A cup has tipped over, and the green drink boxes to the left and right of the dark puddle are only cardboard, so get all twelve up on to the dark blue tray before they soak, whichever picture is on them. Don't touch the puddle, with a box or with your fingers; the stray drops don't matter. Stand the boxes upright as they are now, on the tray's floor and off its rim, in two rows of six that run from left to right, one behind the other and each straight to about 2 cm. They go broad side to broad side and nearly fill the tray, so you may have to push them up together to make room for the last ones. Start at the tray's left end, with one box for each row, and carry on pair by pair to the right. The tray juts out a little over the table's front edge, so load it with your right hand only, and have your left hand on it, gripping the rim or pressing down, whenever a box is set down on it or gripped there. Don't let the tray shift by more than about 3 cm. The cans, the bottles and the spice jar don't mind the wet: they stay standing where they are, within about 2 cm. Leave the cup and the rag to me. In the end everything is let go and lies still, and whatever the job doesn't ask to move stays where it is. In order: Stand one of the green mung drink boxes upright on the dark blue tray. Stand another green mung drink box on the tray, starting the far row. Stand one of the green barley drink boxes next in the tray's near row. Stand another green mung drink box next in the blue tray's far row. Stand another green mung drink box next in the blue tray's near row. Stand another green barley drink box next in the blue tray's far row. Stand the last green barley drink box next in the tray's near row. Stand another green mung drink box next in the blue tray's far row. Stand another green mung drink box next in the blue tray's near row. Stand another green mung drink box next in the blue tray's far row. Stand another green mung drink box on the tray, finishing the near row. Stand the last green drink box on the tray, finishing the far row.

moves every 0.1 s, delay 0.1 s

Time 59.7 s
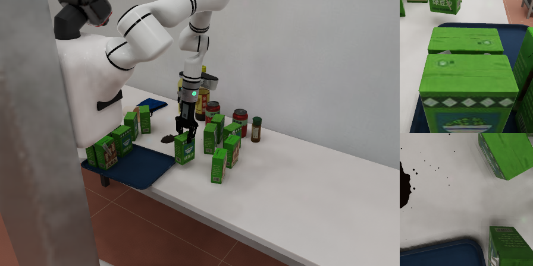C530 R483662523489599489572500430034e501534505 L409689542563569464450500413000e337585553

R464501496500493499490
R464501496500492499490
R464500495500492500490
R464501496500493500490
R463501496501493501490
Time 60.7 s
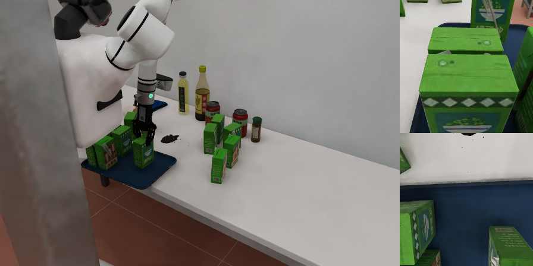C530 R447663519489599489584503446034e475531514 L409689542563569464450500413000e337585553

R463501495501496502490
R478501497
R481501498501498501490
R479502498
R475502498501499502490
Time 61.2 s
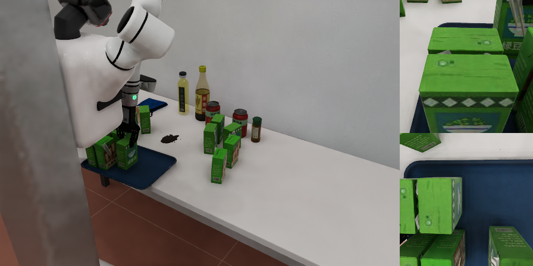C530 R434663517487599489586506449034e465531515 L409689542563569464450500413000e337585553

R486502500
R492505501
R493508503
R492509503
R493508501
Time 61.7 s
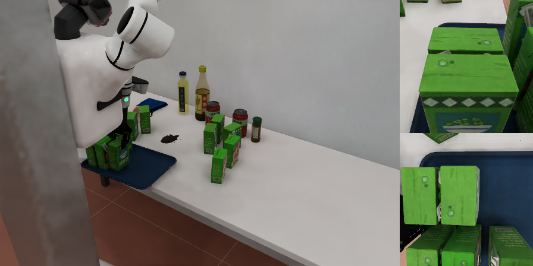C530 R428665518486599491586508450035e460533516 L409689542563569464450500413000e337585553

R494507500
R494506501
R494506501
R495505501
R497503499500500501514
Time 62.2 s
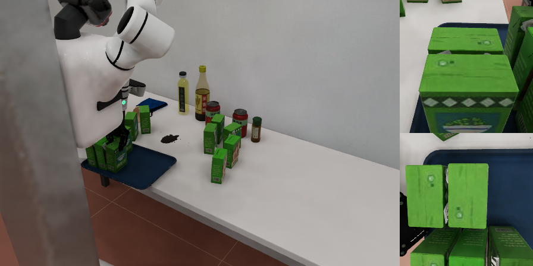C530 R425668519486599491586507450035e458537516 L409689542563569464450500413000e337585553

R499502498500500500510
R500501499500500500508
hold
hold
hold
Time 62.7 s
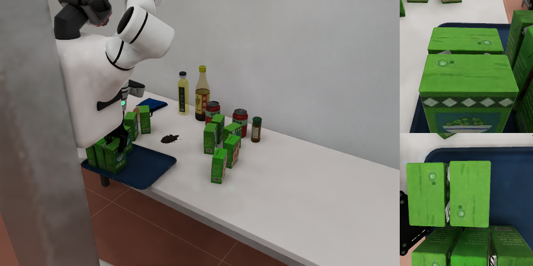C530 R425668519486599491586508450043e458536516 L409689542563569464450500413000e337585553

R501493500
R501485500
R500477501
R499474502
R511478502500500500512
R523483502500500500512
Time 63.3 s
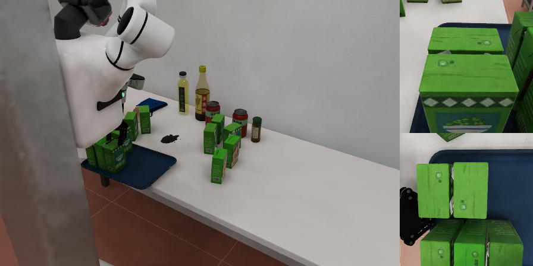C530 R426660518486598490586508450045e460530515 L409689542563569464450500413000e337585553

R533491501500501499509
R535496502
R534499502501500499500
R534499502
R534499501
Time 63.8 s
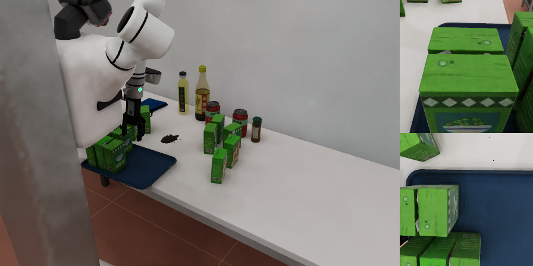C530 R442657519488599490587506451055e472526513 L409689542563569464450500413000e337585553

R535499502500501499500
R535499501
R535500501
R536500502501501499500
R536499502
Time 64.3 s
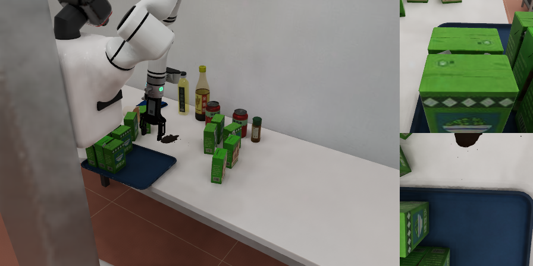C530 R459657519489599491587505451055e486526510 L409689542563569464450500413000e337585553

R536499501500500499500
R537500501500501498500
R536500501
R536499501
R537499501
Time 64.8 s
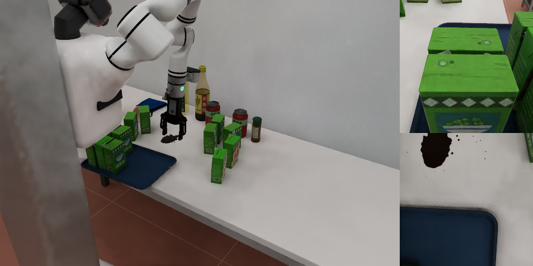C530 R476656519491599491587504452055e497526504 L409689542563569464450500413000e337585553

R536499502501501499500
R536500501
R535500501500501498500
R536500501
R535499501
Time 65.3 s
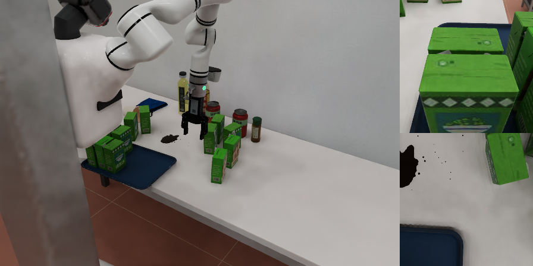C530 R494656520493599491588502452055e507529497 L409689542563569464450500413000e337585553

R536499501501501499500
R535500500
R532500500
R528500500
R522500500500501499500
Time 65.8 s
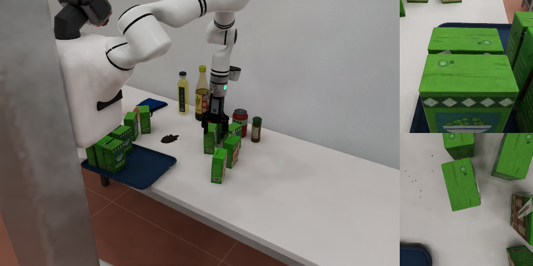C530 R511656520494600492588501452055e514532492 L409689542563569464450500413000e337585553

R512500500
R509500500
R511499500
R511499500
R508500500
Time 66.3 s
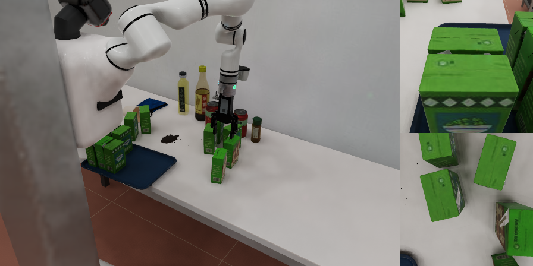C530 R518656520496600492588500452055e516534490 L409689542563569464450500413000e337585553

R507500501
R507500501
R506500501
R506500500
R503500500
